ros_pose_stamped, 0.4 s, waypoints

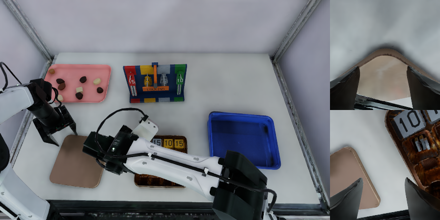R 224 107 99, 51 0 -86, -51 -81 -30, 57. L 306 369 32, -5 2 -100, 63 -78 -5, 69. Camera 27 -23 737, 49 1 -87, 1 -100 0
right_pose: {position: {x: 0.2239, y: 0.1072, z: 0.0994}, orientation: {x: -0.916, y: 0.299, z: -0.254, w: 0.082}}
right_gripper: {position: 0.0573}
left_pose: {position: {x: 0.3061, y: 0.3693, z: 0.0316}, orientation: {x: -0.943, y: -0.332, z: 0.019, w: 0.019}}
left_gripper: {position: 0.0691}

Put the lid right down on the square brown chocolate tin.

right_pose: {position: {x: 0.1843, y: 0.1531, z: 0.0853}, orientation: {x: -0.929, y: 0.304, z: -0.181, w: 0.105}}
left_pose: {position: {x: 0.3226, y: 0.3791, z: 0.0408}, orientation: {x: -0.941, y: -0.339, z: 0.014, w: -0.004}}
left_gripper: {position: 0.0689}
